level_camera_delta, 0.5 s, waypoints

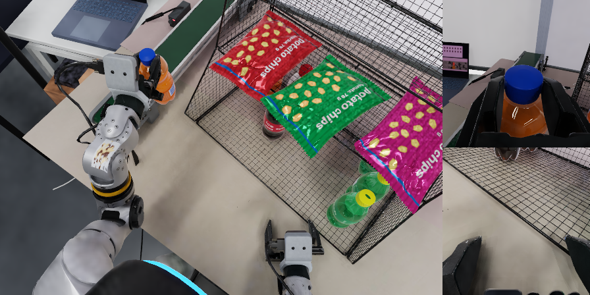R 154 666 134, 6 35 93, 99 -12 -2, 82. L -138 423 396, 19 0 98, 98 -1 -19, 30. Camera 684, 0 90 44, 100 0 0

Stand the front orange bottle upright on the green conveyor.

R500500500 L483507573497488502470
